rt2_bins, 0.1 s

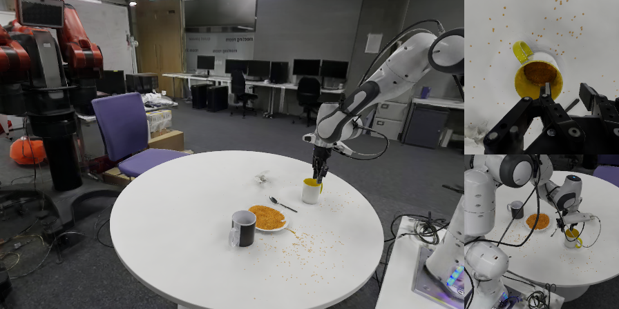R 502 -161 134, 0 0 -100, -64 77 0, 46. Camera 176 876 659, 57 -73 -38, -78 -63 3

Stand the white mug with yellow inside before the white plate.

0 128 128 126 128 128 128 121
